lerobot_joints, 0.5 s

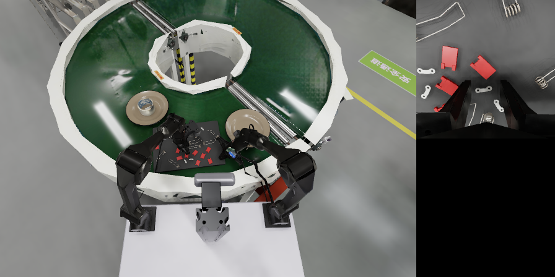R joints 29 99 -56 35 46 50, 255 -67 29, -2 45 -90, 73 62 29, 0. L joints -29 110 -80 0 65 32, 321 126 26, -1 0 -100, 88 48 -1, 35. Camera -138 11 997, 46 -2 -89, -4 -100 0
{"right_j1.pos": 28.7, "right_j2.pos": 99.5, "right_j3.pos": -55.8, "right_j4.pos": 34.5, "right_j5.pos": 45.9, "right_j6.pos": 50.1, "right_grip.pos": 0, "left_j1.pos": -29.1, "left_j2.pos": 110.4, "left_j3.pos": -79.9, "left_j4.pos": 0.2, "left_j5.pos": 65.3, "left_j6.pos": 32.2, "left_grip.pos": 40}

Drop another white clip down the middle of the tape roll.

{"right_j1.pos": 28.9, "right_j2.pos": 101.1, "right_j3.pos": -54.8, "right_j4.pos": 34.8, "right_j5.pos": 43.9, "right_j6.pos": 49.4, "right_grip.pos": 0, "left_j1.pos": -29.5, "left_j2.pos": 109.2, "left_j3.pos": -80.0, "left_j4.pos": 0.3, "left_j5.pos": 65.3, "left_j6.pos": 31.1, "left_grip.pos": 0}
